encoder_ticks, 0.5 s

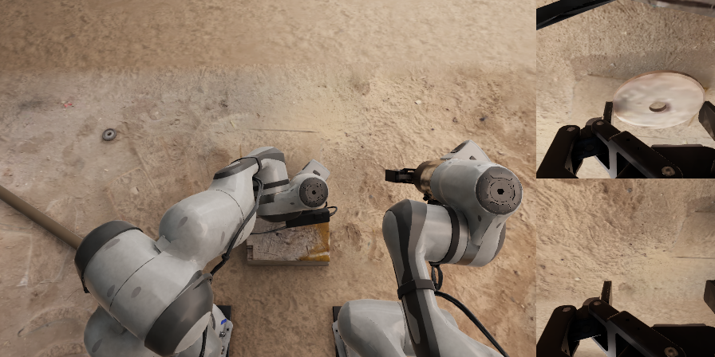R joints -5 -63 -8 -160 -4 126 -6, 349 -315 405, 48 -1 -87, 2 100 0, 87. L joints -39 -2 1 -146 44 153 -84, 412 -38 161, 40 9 -91, -16 99 3, 83. Camera 0 10 1162, 41 3 -91, 1 -100 -3
1995,1331,1962,225,2007,3480,1981,87,1601,2023,2055,384,2549,3788,1089,83

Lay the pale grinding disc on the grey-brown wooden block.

1995,1331,1962,225,2007,3480,1981,88,1430,1919,2043,247,2647,3785,902,69
